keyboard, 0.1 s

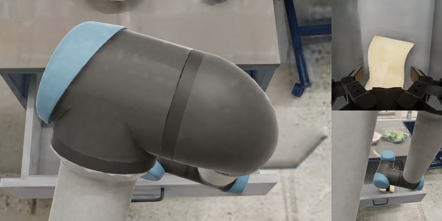R 2 1097 363, -1 100 0, -2 0 -100, 85. Camera 899, 0 93 37, 100 0 0

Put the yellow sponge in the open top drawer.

-
